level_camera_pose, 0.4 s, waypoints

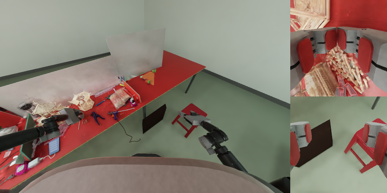R 414 748 452, 1 67 75, 100 2 -3, 106. L -708 793 461, -26 79 56, 48 61 -63, 10. Base. Camera 808, -1 74 67, 100 1 0
R603687363501567575600502497106 L323698365474579556548561437010 B500500500

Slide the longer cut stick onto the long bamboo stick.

R604687363501567575600502497106 L324698360472579555557560443009
